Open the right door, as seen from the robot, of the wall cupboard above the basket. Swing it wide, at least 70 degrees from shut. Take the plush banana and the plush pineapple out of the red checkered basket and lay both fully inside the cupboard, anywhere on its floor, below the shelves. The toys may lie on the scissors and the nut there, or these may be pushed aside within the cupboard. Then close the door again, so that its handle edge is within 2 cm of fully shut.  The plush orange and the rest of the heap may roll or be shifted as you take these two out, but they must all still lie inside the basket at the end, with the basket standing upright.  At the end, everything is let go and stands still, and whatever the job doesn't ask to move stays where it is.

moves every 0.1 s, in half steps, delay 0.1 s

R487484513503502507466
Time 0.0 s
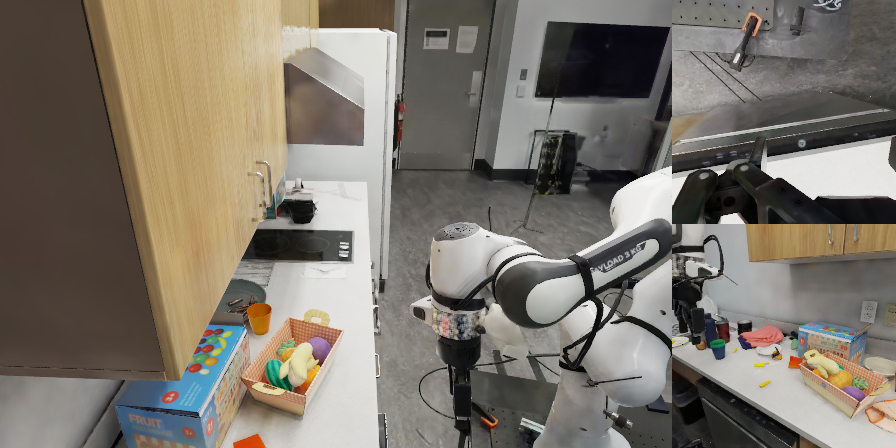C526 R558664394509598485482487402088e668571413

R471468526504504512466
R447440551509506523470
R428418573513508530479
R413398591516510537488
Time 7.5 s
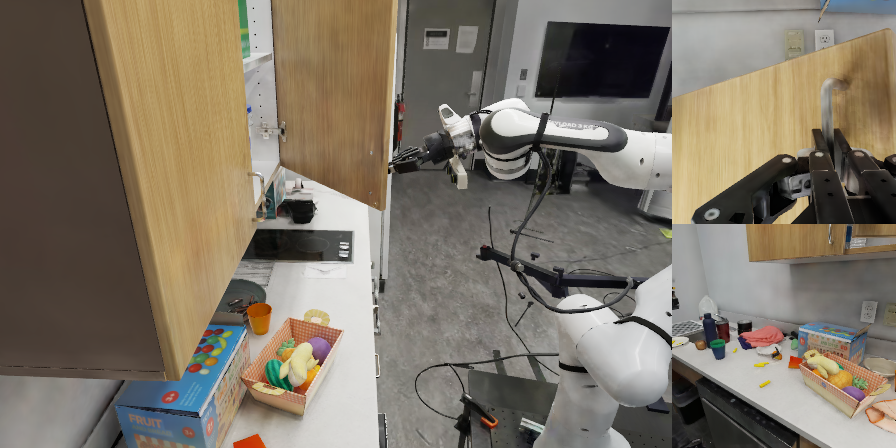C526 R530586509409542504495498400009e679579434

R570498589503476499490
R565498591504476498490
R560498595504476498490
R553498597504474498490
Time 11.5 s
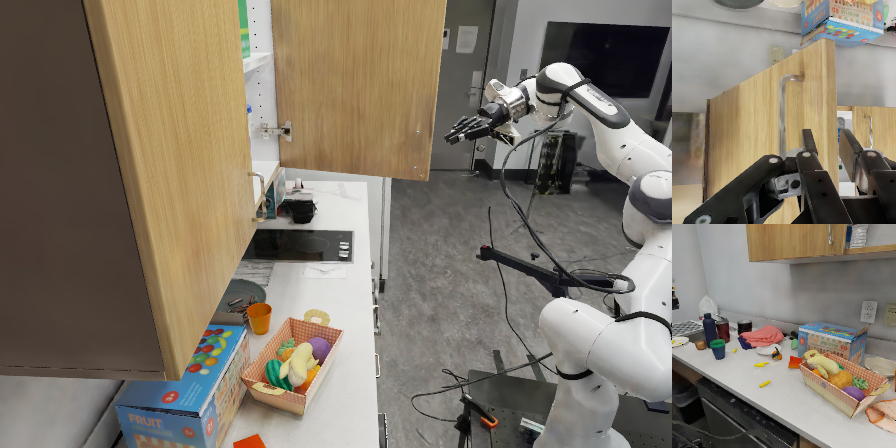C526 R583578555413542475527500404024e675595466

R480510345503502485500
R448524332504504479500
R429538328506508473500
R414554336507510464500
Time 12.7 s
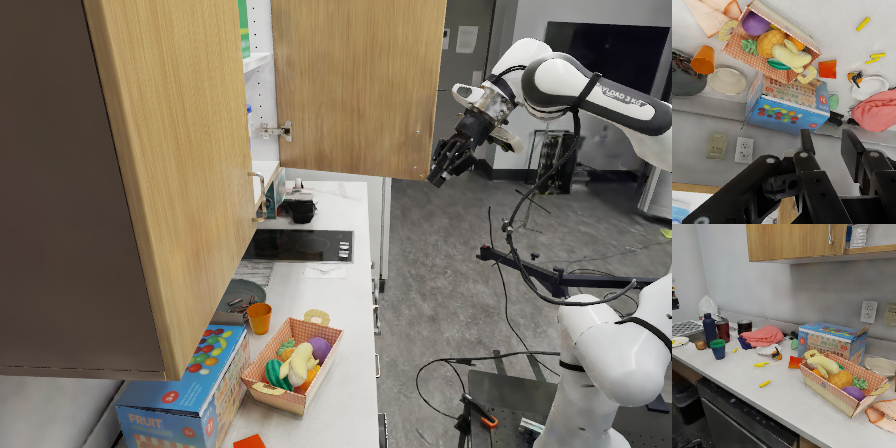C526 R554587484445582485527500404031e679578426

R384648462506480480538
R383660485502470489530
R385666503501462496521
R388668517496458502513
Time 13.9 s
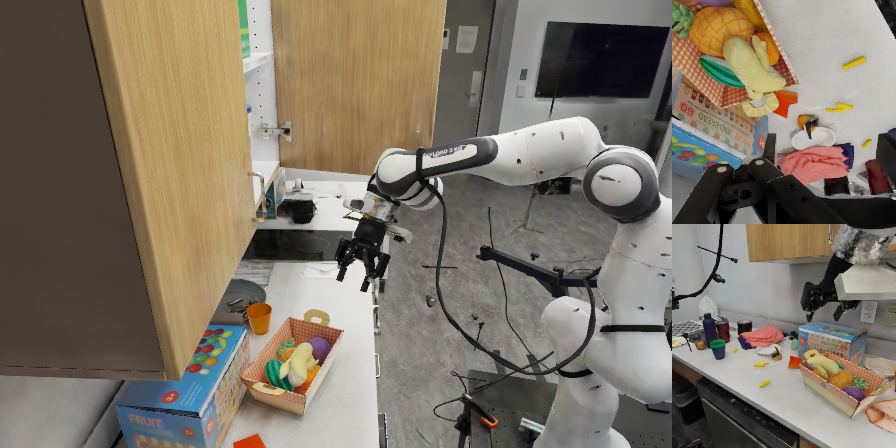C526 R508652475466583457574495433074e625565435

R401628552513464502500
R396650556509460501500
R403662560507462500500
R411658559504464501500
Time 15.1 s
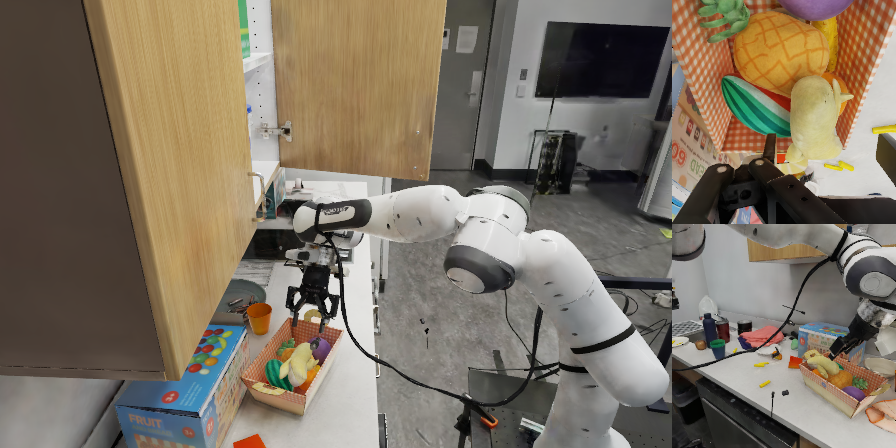C526 R482687480483586452593498463074e571591430

R502508523498502506500
R502508516
R499504504
R497502498
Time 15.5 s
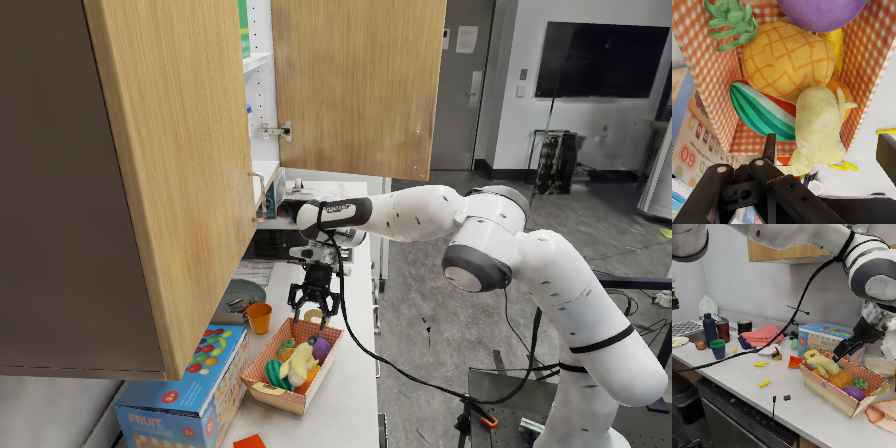C526 R483688484480585451593500462074e571592431

R496500495
hold
hold
hold
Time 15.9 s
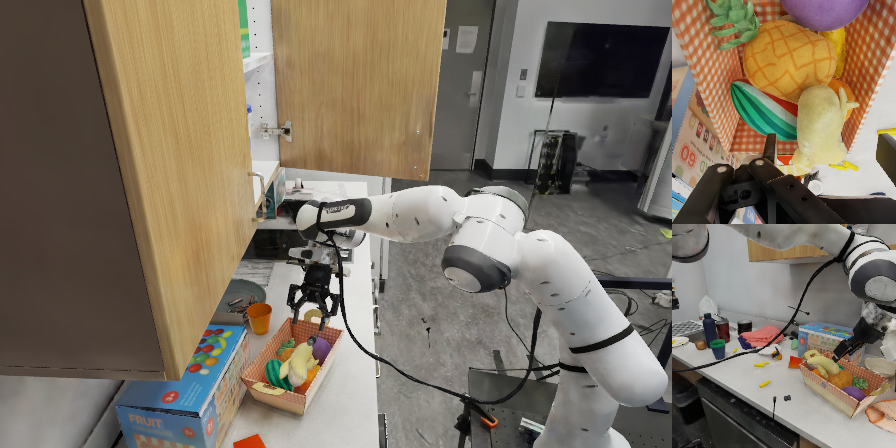C526 R482688483480585451593500463074e570592431

hold
R500524481
R498546463501502498500
R497568446
R498562456
R498562460
R496558469
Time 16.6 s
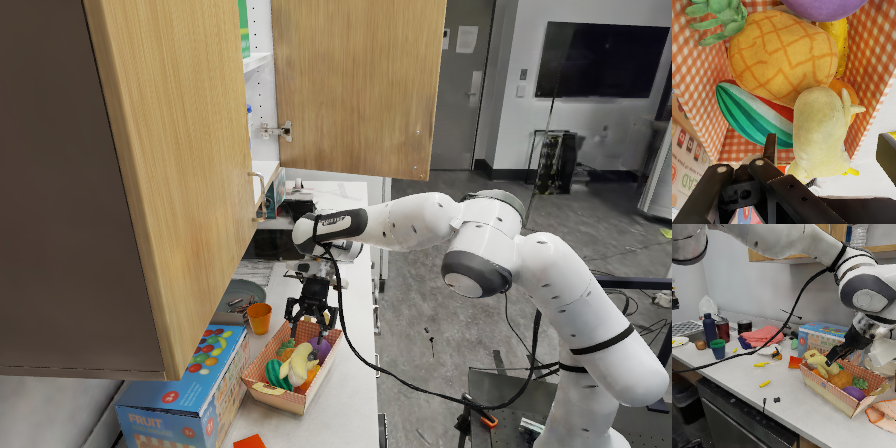C526 R481696477482585450593498463074e569593429

R497548479
R498542484
R501526491502504504460
R502516497502504504460
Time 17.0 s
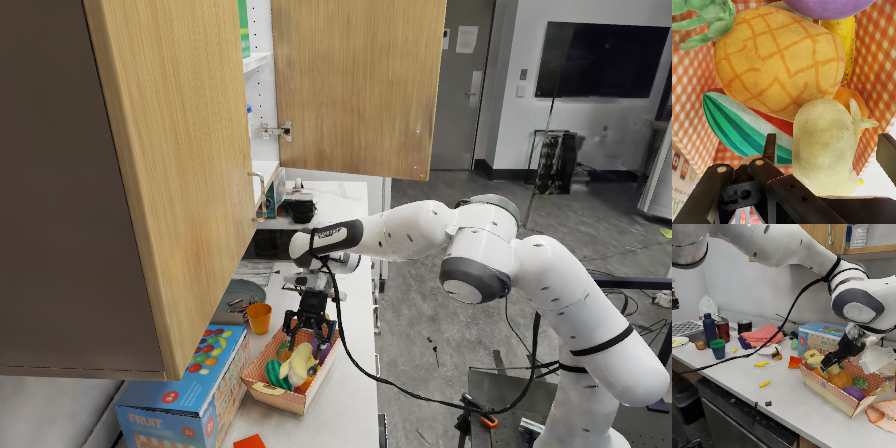C526 R480703473482585450593498463072e567595428

R504506501502502504460
R504504501502502504460
R504502501503502502460
R504504501503502502460
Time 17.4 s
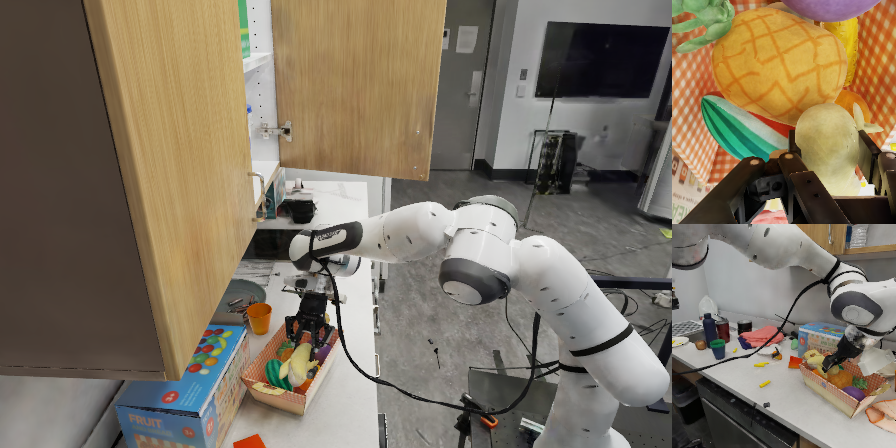C526 R480704473481585450592498462040e567595427

R506502499502502501463
R505500496501502503463
R503496495499500502463
R503494495
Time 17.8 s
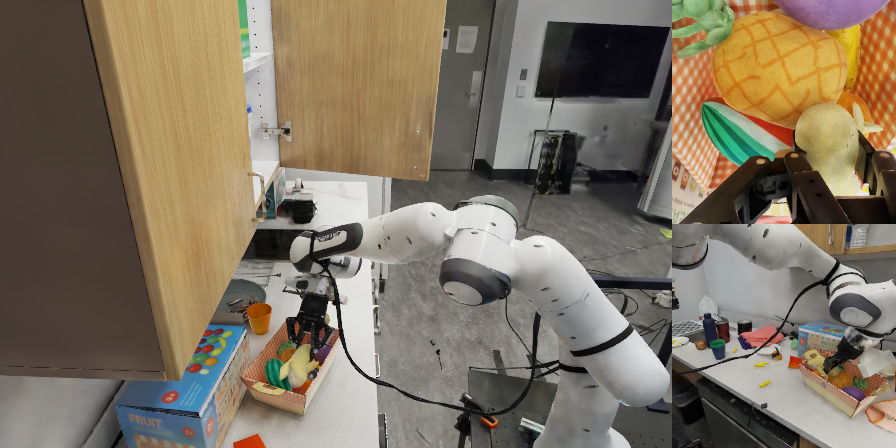C526 R480705473480585451592499461037e567595427

R502494497
R501496498
hold
R501468503
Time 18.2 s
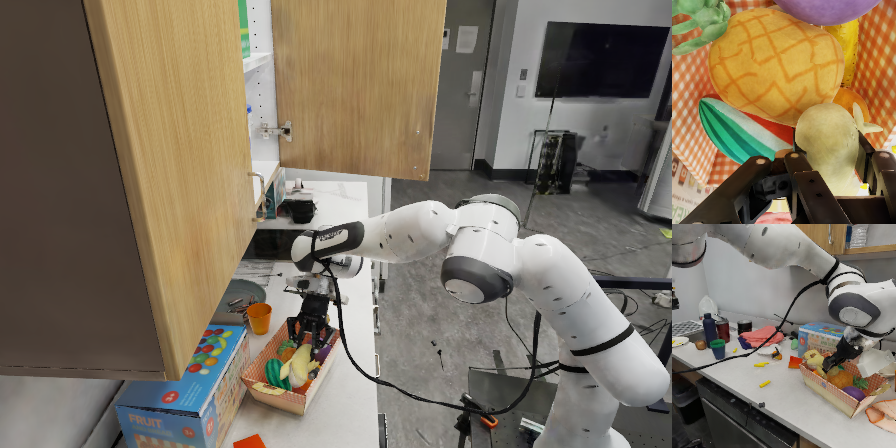C526 R480704473479585451592500461037e568594427

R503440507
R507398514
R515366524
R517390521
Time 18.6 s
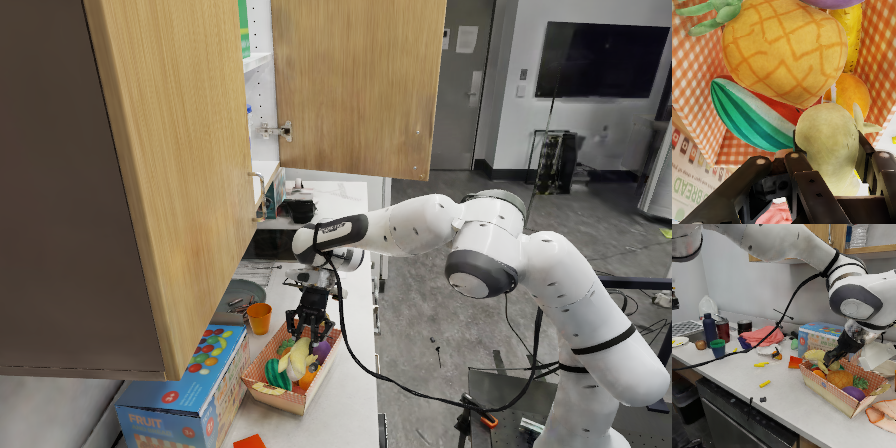C526 R479697473478584451592502462037e571591427

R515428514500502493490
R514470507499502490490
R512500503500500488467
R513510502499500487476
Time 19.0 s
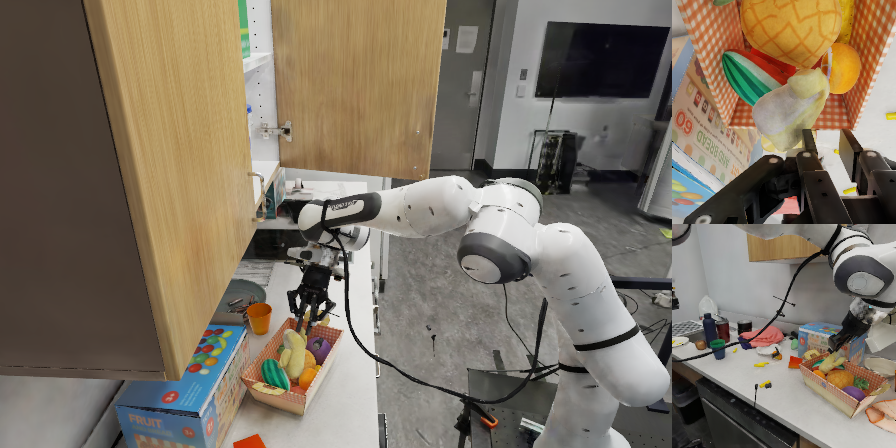C526 R480684475475584451592505461023e576586428

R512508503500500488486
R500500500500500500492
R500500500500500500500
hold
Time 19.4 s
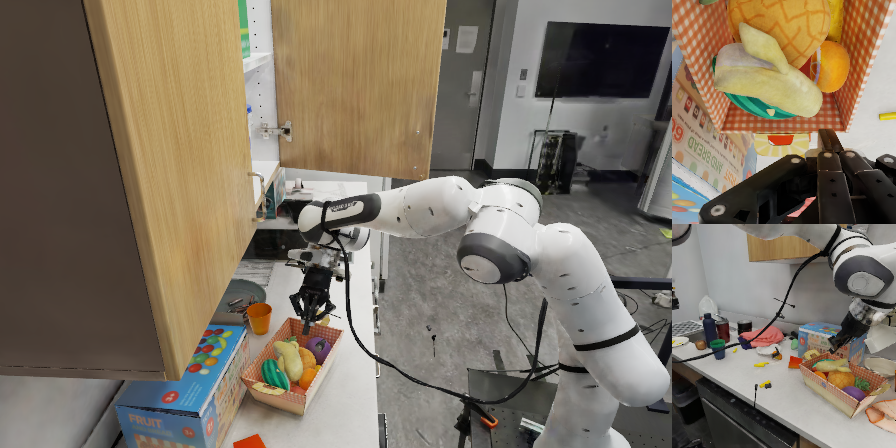C526 R481685475478584451592502461000e576586428

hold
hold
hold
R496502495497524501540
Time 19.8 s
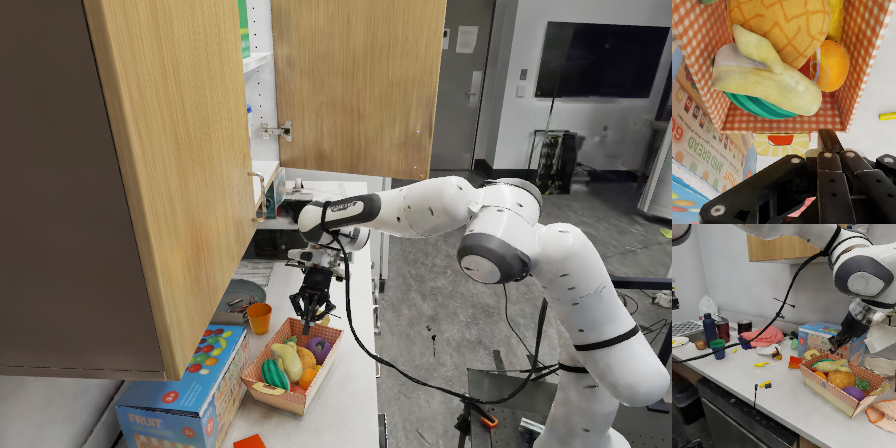C526 R481685475478584451592502461000e576586428

R494506491496546499540
R493508486494566501540
R495504478492576502540
R499498473491580503540
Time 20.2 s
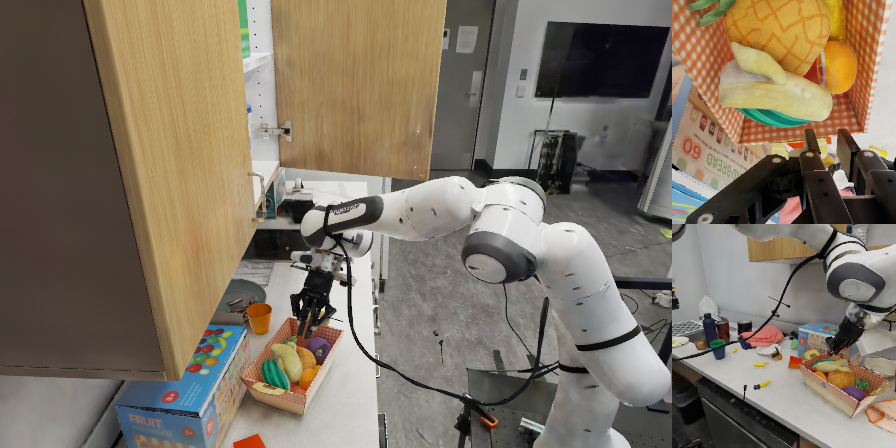C526 R480687475472585454585500447020e577585427

R503496473491582503540
R505496474491582503532
R508496477489582502524
R509498479489582502515
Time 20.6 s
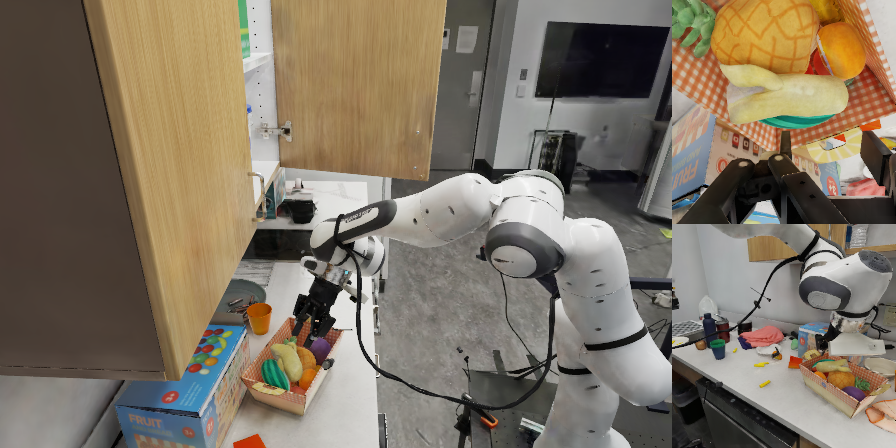C526 R478689472455584468554497416059e584578420

R509498482489582502506
R508498484491582503500
R507498486492582502500
R505500484492582502500
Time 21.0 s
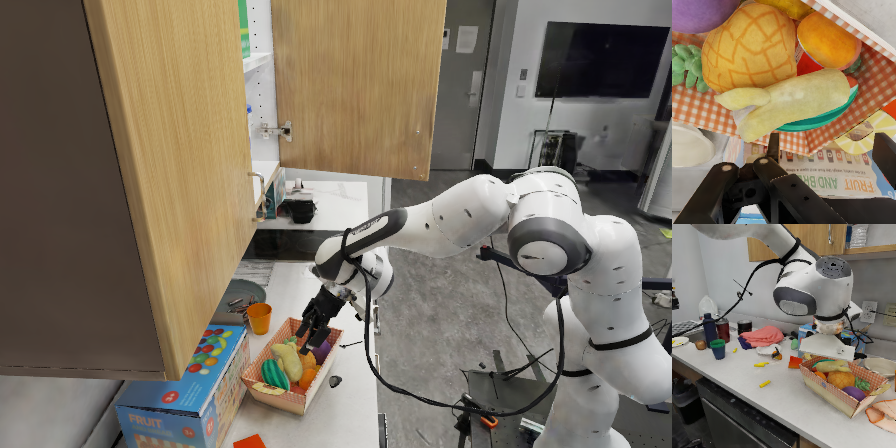C526 R478690470447583483521494402070e588575416

R504500486492580502500
R506502487492580502500
R504502491492580502500
R504504493493582500500
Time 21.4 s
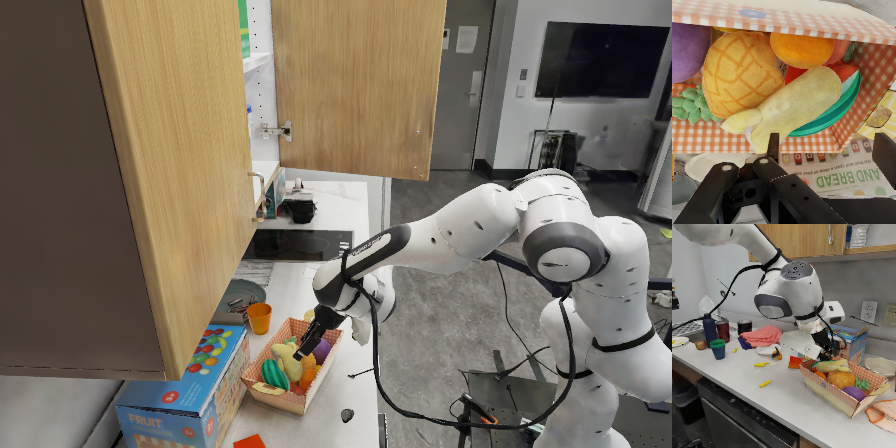C526 R478691466444583504476489404070e589575410

R502508497494582498500
R502512501497582498500
R501512506499578497500
R499506509504562498500
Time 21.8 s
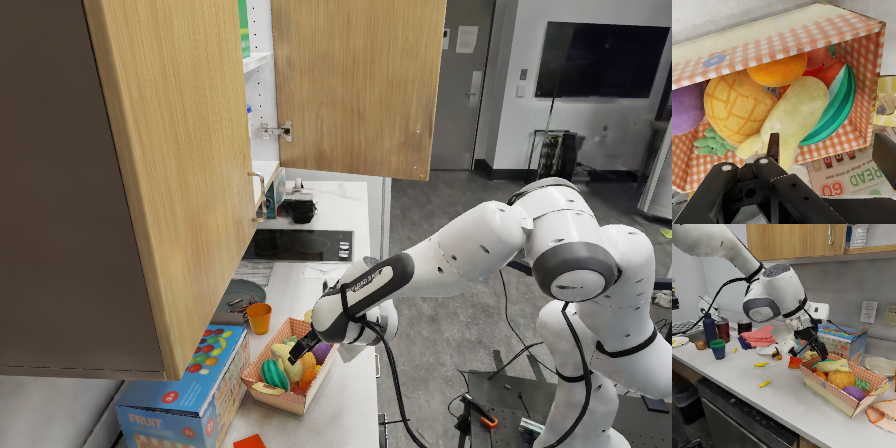C526 R478693463450585518441483421070e588578401

R496504509504564498500
R496504509502568497500
R494498513504552498500
R487492516510530499500
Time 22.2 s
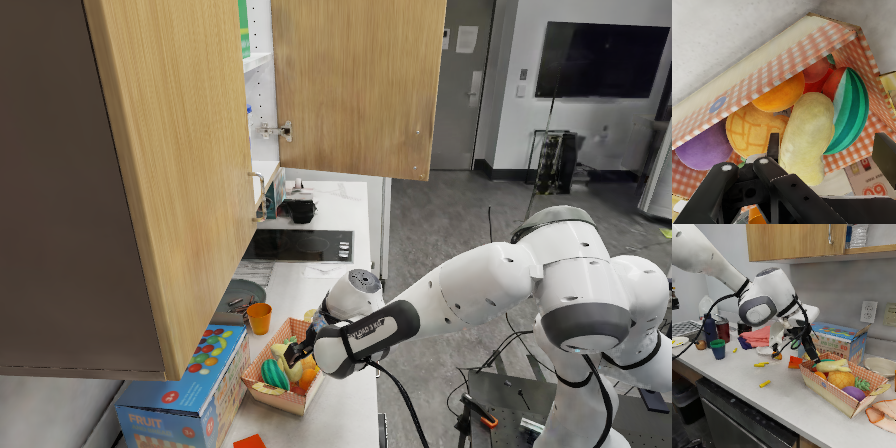C526 R480695461461587530419482444070e586585385

R486490517509514501500
R489488517506506502500
R488486514
R487484508
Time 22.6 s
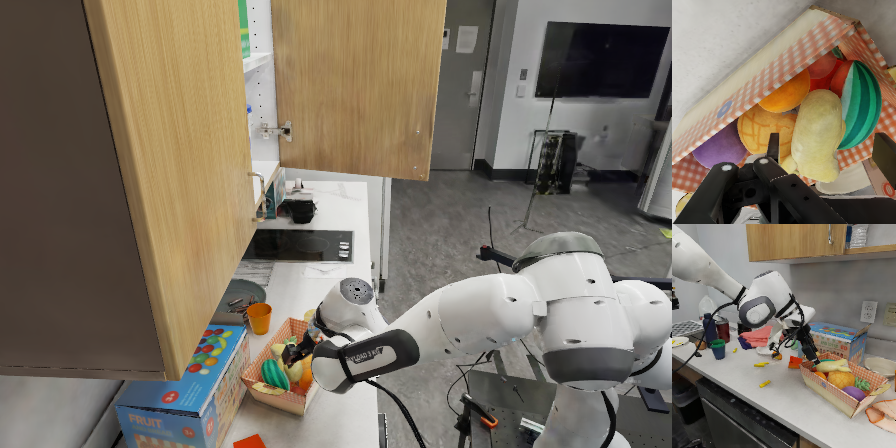C526 R479696462464586537414484452070e585592377

R489488502
R493494500
hold
hold
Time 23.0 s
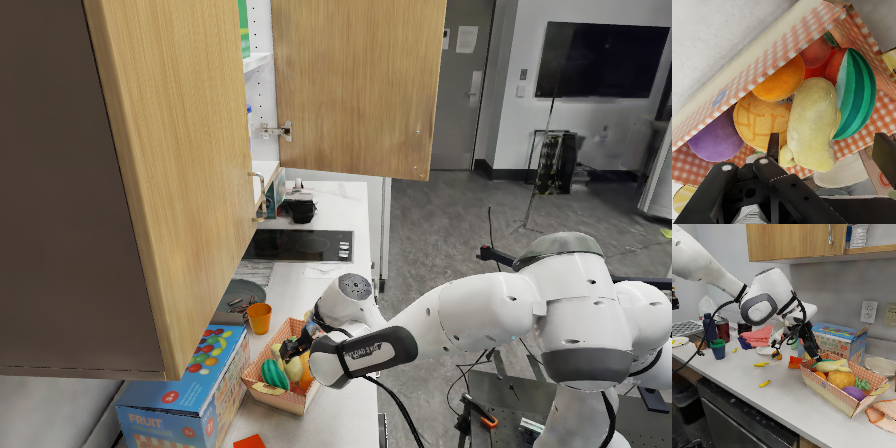C526 R478694463463585537414483452070e584592377

hold
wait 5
R488524514501502498500
R477548528
R466568545499504497500
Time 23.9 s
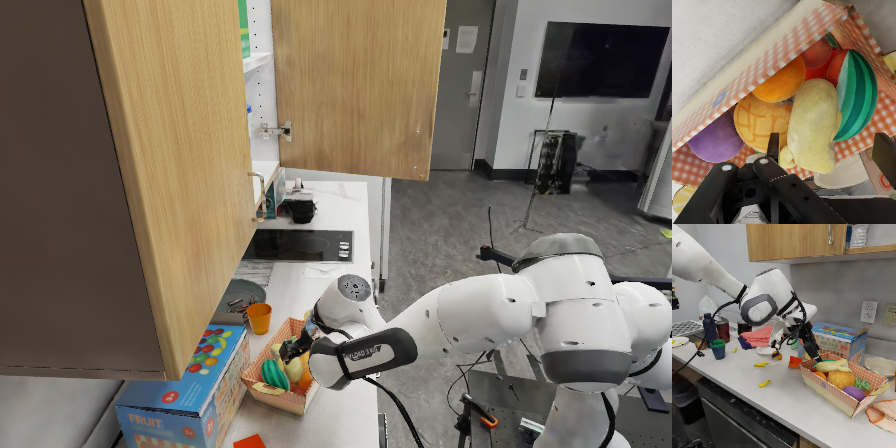C526 R478695463464586537414484452070e583593377

R466558547
R467554543
R469552532
R475546517
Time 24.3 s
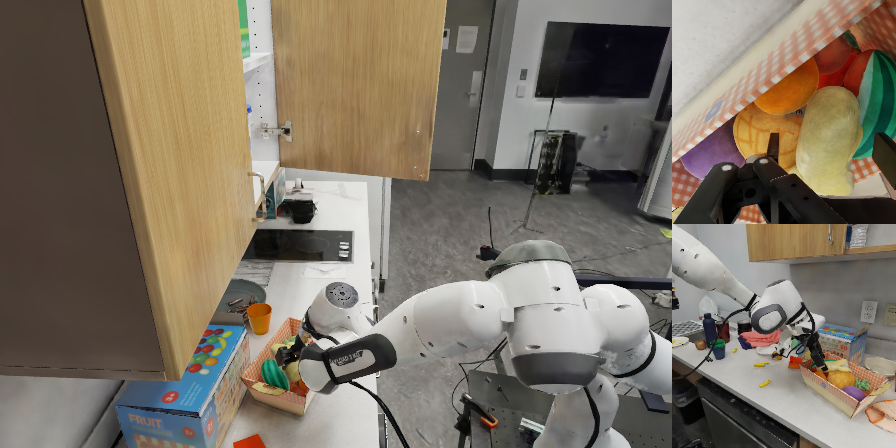C526 R475704469467587537412487454070e576597381

R479538510
R486522507504498505460
R488510507504498505460
R491504506502498504460
